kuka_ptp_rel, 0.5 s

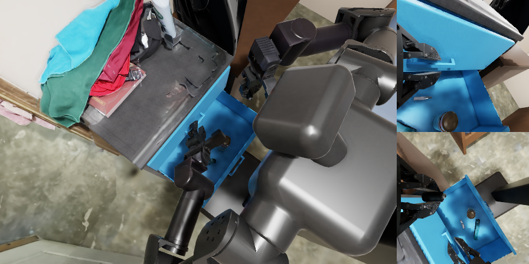R joints 8 -65 11 -148 33 -3 98, 219 -226 16, 0 0 -100, 53 85 0, 26. L joints -20 44 -74 -119 -18 33 -10, 319 -34 -140, 45 -61 -65, -82 0 -57, 30. Camera 135 201 835, 16 -21 -96, -79 -61 0

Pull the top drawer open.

R: GRIP(0.0)
L: PTP_REL {A1 2.25, A2 1.25, A3 -1.23, A4 -2.67, A5 -1.28, A6 1.32, A7 1.84}
L: GRIP(4.5)
